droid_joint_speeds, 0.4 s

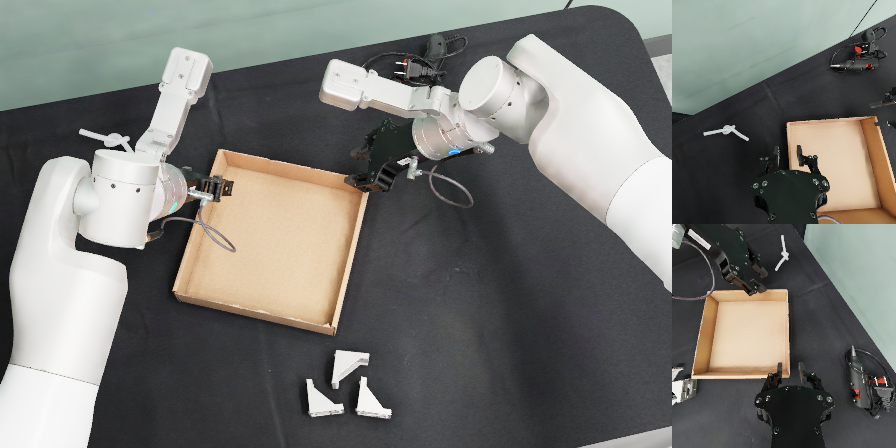R joints 82 20 -103 -44 58 23 43, 609 -81 70, 24 53 -82, 91 -42 0, 31. L joints -55 16 44 -59 -36 65 -5, 632 116 72, 46 -23 -86, -45 -89 0, 33. Camera 173 42 976, 37 -8 -92, -21 -98 0

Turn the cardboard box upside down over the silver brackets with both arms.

[-0.07, -0.10, -0.01, 0.14, 0.00, -0.06, 0.00, 0.55, -0.03, -0.06, 0.08, 0.17, 0.02, -0.12, -0.06, 0.60]
